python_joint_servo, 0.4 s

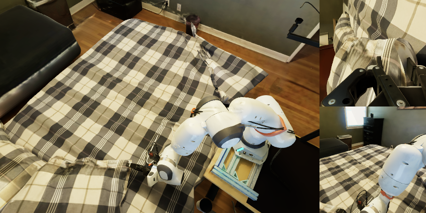R joints 43 55 11 -106 -143 121 63, 506 518 110, 89 31 -33, -28 -20 -94, 39. Camera 228 586 1203, 29 -41 -86, -81 -58 0
arm.servo_j([0.757, 0.954, 0.195, -1.849, -2.488, 2.105, 1.101])
arm.gripper.move(0.039)

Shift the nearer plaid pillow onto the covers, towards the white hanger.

arm.servo_j([0.756, 1.020, 0.185, -1.771, -2.531, 2.111, 1.125])
arm.gripper.move(0.088)
